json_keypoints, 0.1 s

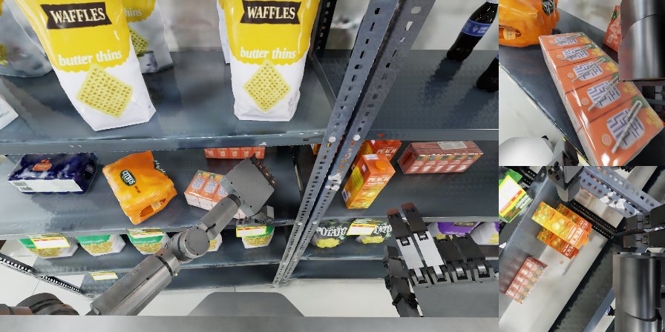R 262 -356 188, 94 -9 -33, -30 24 -92, 96, tips -104 -26 157, -160 -127 151, -139 -150 153, -51 -80 43, -35 -101 41. L 438 14 54, 10 49 -87, 99 4 13, 130, tips -108 21 158, -176 160 136, -154 183 137, -47 83 41, -29 104 41. Base. Head 0 50. Camera 37 -2 706, 65 -1 -76, 0 -100 1
{"right": {"points": [149.4, -345.2, 228.4, 279.7, -370.0, 242.0, 244.3, -342.7, 134.8], "thumb": [-104.3, -26.0, 156.9], "index": [-160.0, -127.2, 151.2], "middle": [-138.7, -150.0, 153.1], "ring": [-51.0, -79.9, 43.2], "little": [-34.7, -101.1, 41.4]}, "left": {"points": [426.2, -44.1, 158.0, 512.4, 17.4, 64.0, 363.4, 11.3, 43.8], "thumb": [-108.5, 21.4, 157.8], "index": [-175.8, 159.9, 136.4], "middle": [-153.9, 183.4, 137.0], "ring": [-46.5, 83.5, 40.8], "little": [-28.9, 103.9, 40.6]}, "base": [0.0, 0.0, 0.000], "head": [0.001, 0.873]}

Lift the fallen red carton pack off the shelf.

{"right": {"points": [149.6, -344.9, 228.5, 279.5, -369.8, 240.9, 244.7, -342.9, 135.8], "thumb": [-104.1, -25.3, 157.2], "index": [-160.1, -127.3, 151.1], "middle": [-138.8, -150.1, 153.0], "little": [-35.0, -101.2, 40.6]}, "left": {"points": [424.5, -46.2, 155.9, 508.7, 15.8, 61.7, 363.1, 9.5, 42.2], "thumb": [-109.0, 21.4, 157.8], "index": [-176.0, 160.1, 136.8], "ring": [-46.6, 83.5, 40.4], "little": [-29.0, 104.0, 40.2]}, "base": [0.0, 0.1, 0.000], "head": [0.000, 0.872]}
